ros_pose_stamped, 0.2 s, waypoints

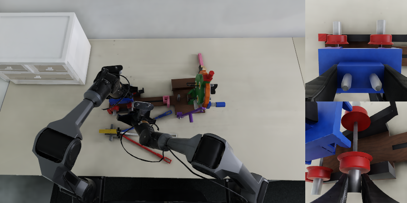R 312 139 60, 67 41 -62, 6 -86 -50, 15. L 367 183 129, 24 1 -97, 8 -100 1, 48. Camera -11 4 989, 37 5 -93, 2 -100 -4
right_pose: {position: {x: 0.3122, y: 0.1393, z: 0.0597}, orientation: {x: -0.896, y: 0.068, z: -0.357, w: 0.254}}
right_gripper: {position: 0.0149}
left_pose: {position: {x: 0.3665, y: 0.1825, z: 0.1288}, orientation: {x: 0.992, y: 0.039, z: 0.123, w: 0.002}}
left_gripper: {position: 0.0480}

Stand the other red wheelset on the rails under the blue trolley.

right_pose: {position: {x: 0.3122, y: 0.1391, z: 0.0598}, orientation: {x: -0.896, y: 0.068, z: -0.357, w: 0.254}}
right_gripper: {position: 0.0000}
left_pose: {position: {x: 0.3684, y: 0.1835, z: 0.1251}, orientation: {x: 0.992, y: 0.037, z: 0.124, w: 0.000}}
left_gripper: {position: 0.0044}
